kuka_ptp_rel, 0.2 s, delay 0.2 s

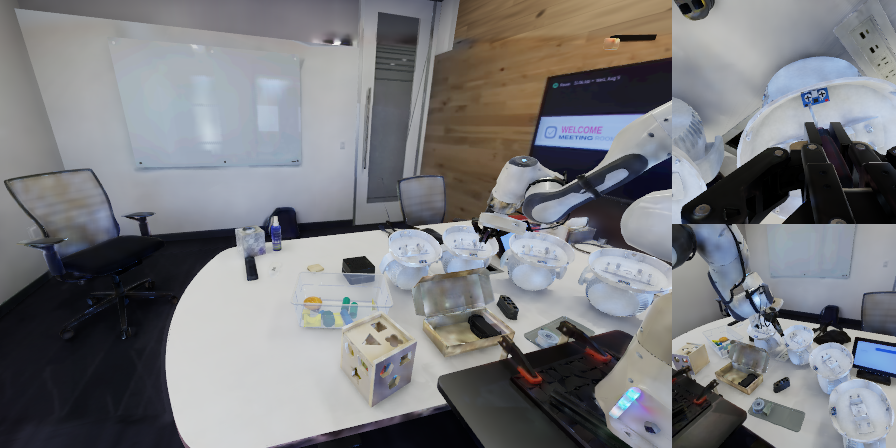R joints -82 45 62 -124 -90 147 84, 590 -198 257, 37 -19 -91, 65 75 11, 14. Camera -150 634 655, 89 -29 -35, -29 -96 3

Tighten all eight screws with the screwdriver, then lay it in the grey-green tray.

PTP_REL {A1 0.02, A2 -0.10, A3 0.02, A4 -0.07, A5 -0.06, A6 -0.05, A7 -14.58}
GRIP(0.0)
